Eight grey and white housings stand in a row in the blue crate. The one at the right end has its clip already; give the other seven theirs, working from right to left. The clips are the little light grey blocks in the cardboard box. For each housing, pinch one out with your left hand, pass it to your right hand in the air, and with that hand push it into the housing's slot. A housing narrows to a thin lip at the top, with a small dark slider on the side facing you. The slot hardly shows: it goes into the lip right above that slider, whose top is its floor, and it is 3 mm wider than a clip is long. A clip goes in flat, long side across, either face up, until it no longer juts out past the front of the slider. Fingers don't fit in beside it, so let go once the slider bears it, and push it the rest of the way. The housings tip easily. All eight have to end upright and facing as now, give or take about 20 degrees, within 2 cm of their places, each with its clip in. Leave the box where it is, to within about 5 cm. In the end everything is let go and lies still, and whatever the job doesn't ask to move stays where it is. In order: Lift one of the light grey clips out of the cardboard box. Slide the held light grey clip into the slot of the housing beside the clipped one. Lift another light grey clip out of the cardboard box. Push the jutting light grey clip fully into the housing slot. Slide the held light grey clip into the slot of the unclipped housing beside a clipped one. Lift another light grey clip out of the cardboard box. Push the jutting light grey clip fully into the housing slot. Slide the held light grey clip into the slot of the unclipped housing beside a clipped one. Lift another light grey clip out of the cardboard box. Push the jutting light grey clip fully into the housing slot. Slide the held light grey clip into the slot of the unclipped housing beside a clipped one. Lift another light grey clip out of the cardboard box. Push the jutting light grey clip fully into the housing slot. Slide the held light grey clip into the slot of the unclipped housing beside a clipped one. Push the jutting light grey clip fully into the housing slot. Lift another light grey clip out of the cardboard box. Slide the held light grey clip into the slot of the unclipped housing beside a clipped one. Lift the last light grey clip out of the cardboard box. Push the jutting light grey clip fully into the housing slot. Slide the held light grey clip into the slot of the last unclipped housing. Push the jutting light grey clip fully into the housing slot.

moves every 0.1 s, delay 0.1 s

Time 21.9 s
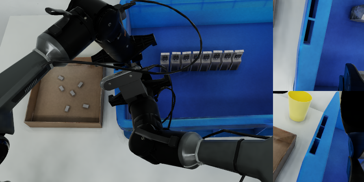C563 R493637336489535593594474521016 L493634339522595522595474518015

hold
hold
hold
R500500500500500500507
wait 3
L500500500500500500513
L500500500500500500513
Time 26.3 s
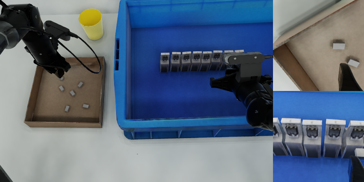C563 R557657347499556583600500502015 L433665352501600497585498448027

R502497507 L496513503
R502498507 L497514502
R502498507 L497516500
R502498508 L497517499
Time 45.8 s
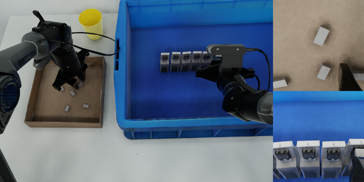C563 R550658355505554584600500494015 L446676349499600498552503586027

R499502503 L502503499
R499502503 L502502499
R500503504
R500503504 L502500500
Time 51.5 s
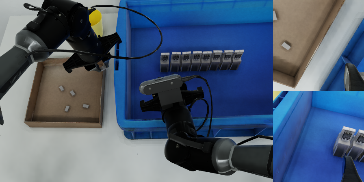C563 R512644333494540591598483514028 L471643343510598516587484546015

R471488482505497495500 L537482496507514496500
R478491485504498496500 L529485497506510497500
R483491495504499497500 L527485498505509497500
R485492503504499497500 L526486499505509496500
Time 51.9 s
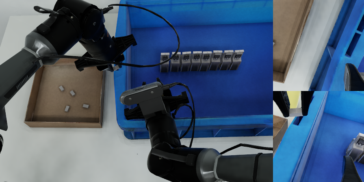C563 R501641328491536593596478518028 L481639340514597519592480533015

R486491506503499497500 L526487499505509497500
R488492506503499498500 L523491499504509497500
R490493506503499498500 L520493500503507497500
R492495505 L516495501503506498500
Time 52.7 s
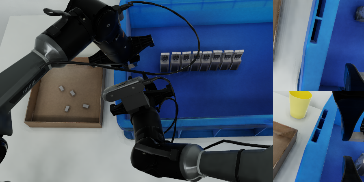C563 R494638331489533594595474520028 L491634338519596522595476519015

R499497508 L505499503
R499497506 L505499503
R499499503 L505499503
L505499503
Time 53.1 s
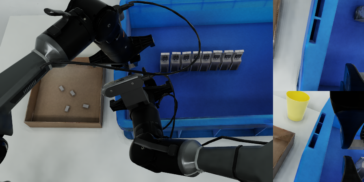C563 R494637334491532594595473519028 L491634338520596522595476519015

L504499502
L503499501
hold
hold
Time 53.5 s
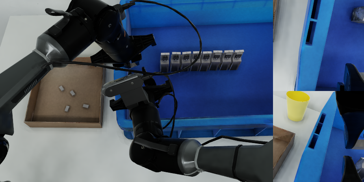C563 R494637334490532594595473519028 L492634339521595523595475519015

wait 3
R499499503
R497498506
R497498506
R498499505500500499496
R498500504
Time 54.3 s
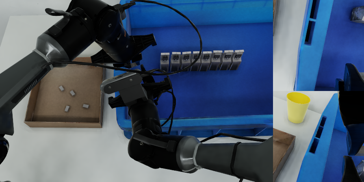C563 R493636336490532594595474519027 L492634339521595523595475518015

R499500502
hold
hold
hold
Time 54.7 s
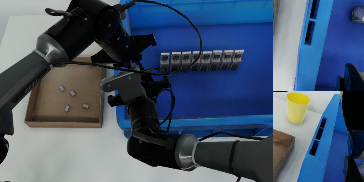C563 R492636336490532594594473519025 L492634339521595523595475518015

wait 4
R500500500500500501487
R500500500500500501487
R500500500500500500494
hold
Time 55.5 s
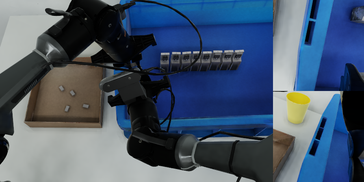C563 R492636336490532594594473519015 L492634339521595523595475518015

hold
hold
R500500500500500500507
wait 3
L500500500500500500513
L500500500500500500513
L500500500500500500507
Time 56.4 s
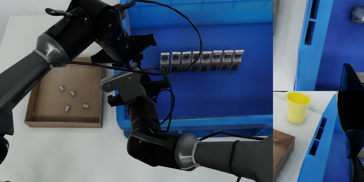C563 R492636336490532594594473519015 L492634339521595523595475518020

hold
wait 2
R504502493499500501500 L492499508
R509505485498501501500 L484498515499499500500
R523509489496503503500 L474502514497493501500
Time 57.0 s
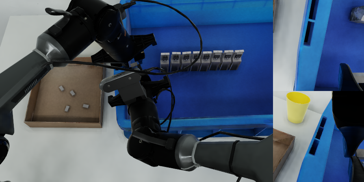C563 R493637336490532594594473519015 L492634340522595523595474518027

R535510496495505505500 L466507509495487501500
R537509503495506506500 L467510503494485502500
R539509508495506506500 L467513498493484502500
R539509510495505506500 L467512496493484502500
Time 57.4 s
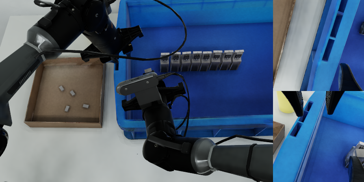C563 R501640334493536593596476517015 L485635344519595523593475527027

R541510512495505506500 L465511495493483502500
R528506508496504505500 L473507495495488502500
R528506507496504505500 L474508493496488502500
R532507508496504505500 L472510491495487502500
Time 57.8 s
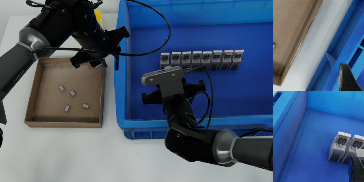C563 R514643337496542591598483512015 L477639344515597519587478544027

R540510511495505506500 L468513491495484502500
R528507508496503504500 L475508494497488502500
R528507507496503505500 L476509493497488502500
R532509509495504505500 L475511491497487502500
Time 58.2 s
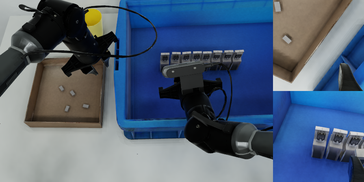C563 R525646340498546589599489508015 L470643341511598515581482556027

R539512511495505506500 L471514489496484502500
R527508507496504504500 L478510493498488502500
R523511510496503504500 L478510491498488502500
R525516515495504505500 L477512489497486502500
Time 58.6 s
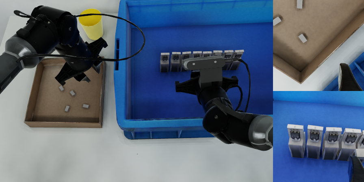C563 R535649343500550587600494503015 L464647339508599512573486567027

R528520517495505505500 L474515486496484502500
R519521516496503503500 L471519483495481502500
R509519515 L468522481494479502500
R502513510 L475516486496484502500
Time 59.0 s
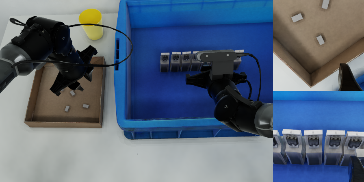C563 R542655349501554584600499499015 L457653334505600508560491579027

R500507510 L474518486496483502500
R499503510 L473519486496482502500
R500502508 L475517487496485502500
R500501505 L477517491496487502500
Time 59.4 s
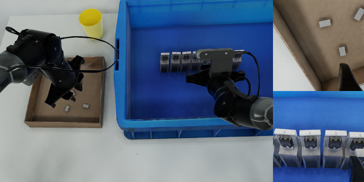C563 R543658352501555584600499500015 L450658331503600503546496589027

R501501502 L480516494497488502500
R501500501 L481517495497489502500
L482517494496490502500
L484515495496492502500
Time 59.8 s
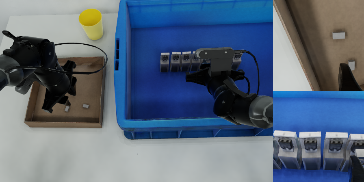C563 R543658353501555584600499500015 L445663329501600501533499594027

L488510495497494502500
L491509495498496502500
L493510495498498502500
L493512496498499502500
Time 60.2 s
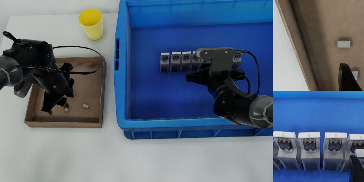C563 R543658353501555584600499499015 L443666329501600499528500596027

L494513496
L494513496
L494510495
L494506495
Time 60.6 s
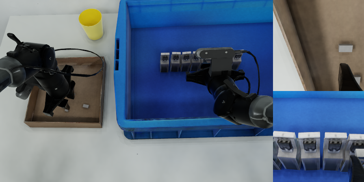C563 R543658353501555584600499499015 L443669329501600499528501596027

L494504495
L494504495
L494504495
L494503495
L495503496
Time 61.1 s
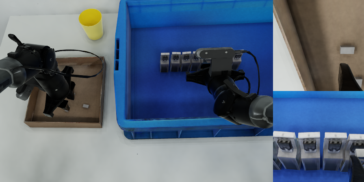C563 R543658353501555584600499499015 L442670329500600499528501596027

L497502498
L499501498
hold
hold
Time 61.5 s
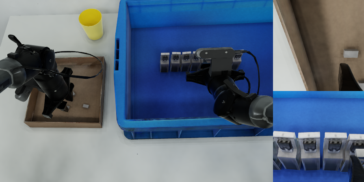C563 R543658353501555584600499499015 L441670328499600498528502596027

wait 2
R500500502 L495505501
R500501504 L491510502
R499501504 L490512502
R499500503 L493512502
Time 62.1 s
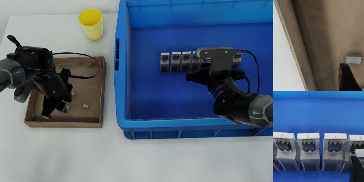C563 R543659353501555584600499499015 L439672328499600497526503596027

R499500503 L497511502
R500500503 L499510501
L499507501
R499500502 L500505501
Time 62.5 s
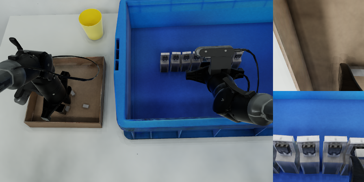C563 R543659354501554584600499499015 L438676328499600497526503596027

R499500502 L500505501
R499501503 L500504501
R499502503 L500502501
R499503504
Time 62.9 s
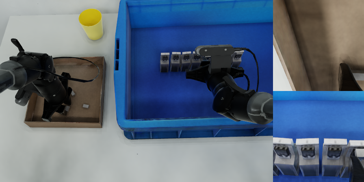C563 R543659355501554584600499499015 L438677328499600498526503596027

R499503504
R499502503
R499501501
hold
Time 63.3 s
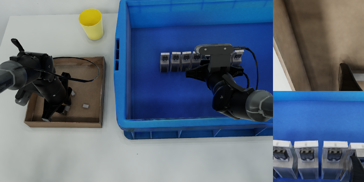C563 R543659356501554584600499499015 L438677328499600498527503596027

hold
hold
hold
hold
R499501500500500500514
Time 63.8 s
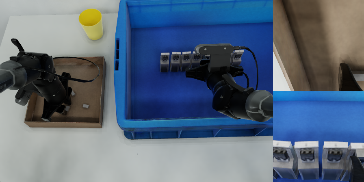C563 R543659357501554584600499499015 L438677328499600498527502596027

R499501500500500500510
hold
hold
hold
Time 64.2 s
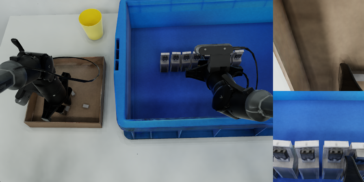C563 R543660357501555584600499499025 L438677328499600498527502596027

hold
R500498495 L500500500500499500494
R500496492 L500500500500499500494
R501496492
R502497492 L500500500500500500490
R503498493 L500500500500500500491
